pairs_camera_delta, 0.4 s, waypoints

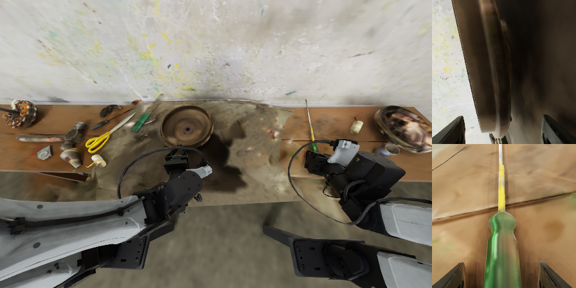R 383 41 461, 23 -45 86, 96 22 -14, 56. L -125 36 442, -11 -67 74, 1 74 67, 59. Camera 451, -2 -47 -88

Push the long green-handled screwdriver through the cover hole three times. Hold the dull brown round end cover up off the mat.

R: position x=+2 y=-7 z=+8 rotation rx=+4.1 ry=+0.6 rz=-1.1 grip=-1 | L: position x=+8 y=-23 z=+12 rotation rx=-0.1 ry=+2.4 rz=+0.7 grip=+1
